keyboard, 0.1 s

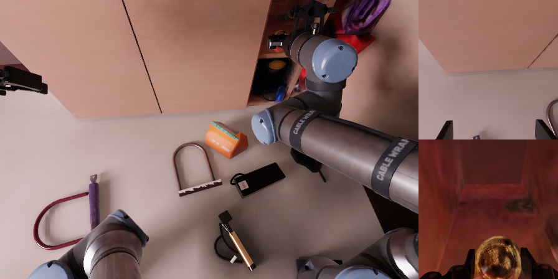R 225 447 605, -6 47 88, 100 0 7, 53. L -388 346 307, 3 88 47, 100 -3 0, 88. Camera 754, -1 88 48, 100 1 0

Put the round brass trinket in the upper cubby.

R> f1 w5 x40
